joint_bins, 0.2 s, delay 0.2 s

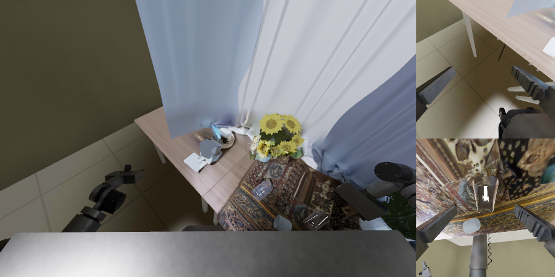R joints 114 -44 64 67 68 -89 -119, 265 -617 150, -14 28 -95, -89 -46 -1, 78. L joints -79 -91 106 -97 21 43 -26, 493 424 130, 72 0 -70, 2 -100 2, 78. Torso joints 78. Base. Camera 81 1 884, 66 -1 -75, -1 -100 0

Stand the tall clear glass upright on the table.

128 129 127 129 129 128 128 254 128 128 128 126 128 129 128 253 124 128 128 128
